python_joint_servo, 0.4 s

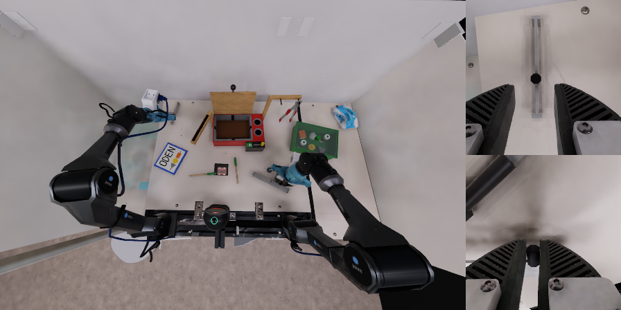R joints 4 83 -42 6 62 28, 182 -250 36, -15 7 -99, -44 -90 0, 12. L joints 7 111 -78 -20 30 33, 500 309 73, 57 -10 -82, -17 -98 -1, 35. Camera 115 -16 691, 28 -1 -96, 2 -100 1
right.servo_j([0.062, 1.455, -0.736, 0.099, 1.074, 0.487])
right.gripper.move(0.012)
left.servo_j([0.116, 1.930, -1.366, -0.355, 0.518, 0.576])
left.gripper.move(0.035)

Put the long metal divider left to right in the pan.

right.servo_j([0.240, 1.430, -0.761, 0.175, 1.064, 0.975])
right.gripper.move(0.000)
left.gripper.move(0.034)
